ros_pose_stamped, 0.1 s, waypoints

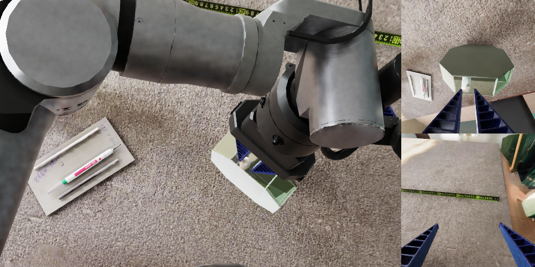R 440 -215 207, 81 13 -58, 17 -99 1, 103. L 312 -5 150, -9 17 -98, -45 -88 -11, 22. Camera 143 27 860, 26 7 -96, 24 -97 0
right_pose: {position: {x: 0.4398, y: -0.2150, z: 0.2071}, orientation: {x: -0.884, y: -0.075, z: -0.459, w: 0.036}}
right_gripper: {position: 0.1034}
left_pose: {position: {x: 0.3124, y: -0.0049, z: 0.1503}, orientation: {x: -0.968, y: 0.229, z: 0.065, w: 0.073}}
left_gripper: {position: 0.0218}

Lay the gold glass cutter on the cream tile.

left_pose: {position: {x: 0.3101, y: -0.0070, z: 0.1481}, orientation: {x: -0.966, y: 0.224, z: 0.057, w: 0.114}}
left_gripper: {position: 0.0210}
